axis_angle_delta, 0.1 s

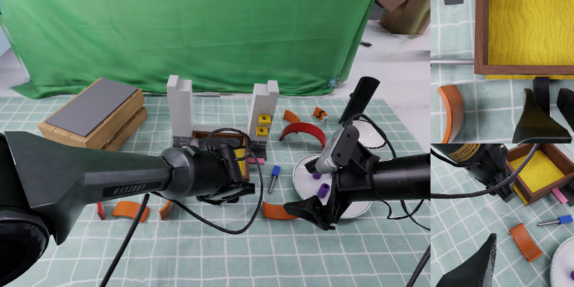R 275 -139 130, 38 58 -72, 84 -54 1, 99. L 323 13 33, 42 -1 -91, -4 -100 -1, 32. Camera 12 29 517, 69 -2 -73, 1 -100 3

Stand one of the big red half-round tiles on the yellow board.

right position: 0.0 0.0 0.0
left position: -1.0 1.5 3.4; rotation: -0.02 0.36 0.93 1.5; gripper: 3.2
